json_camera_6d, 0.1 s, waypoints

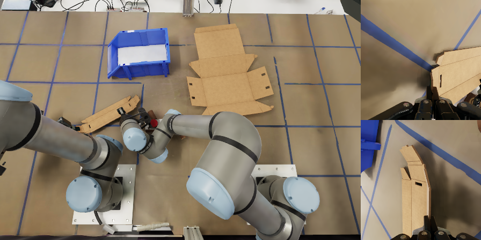R -271 -26 975, -37 -33 87, 37 80 46, 3. L -488 44 950, 71 4 70, 49 -74 -46, 3. Camera 959, 1 -31 -95
{"right": {"position": [-0.271, -0.026, 0.975], "rotation": [0.850, -0.497, 0.175, 0.374, 0.803, 0.465], "gripper": 0.003}, "left": {"position": [-0.488, 0.044, 0.950], "rotation": [-0.503, -0.669, 0.547, 0.489, -0.742, -0.458], "gripper": 0.003}}

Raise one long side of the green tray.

{"right": {"position": [-0.271, -0.027, 0.976], "rotation": [0.850, -0.497, 0.173, 0.375, 0.803, 0.464], "gripper": 0.000}, "left": {"position": [-0.491, 0.043, 0.948], "rotation": [-0.502, -0.679, 0.536, 0.499, -0.733, -0.462], "gripper": 0.022}}
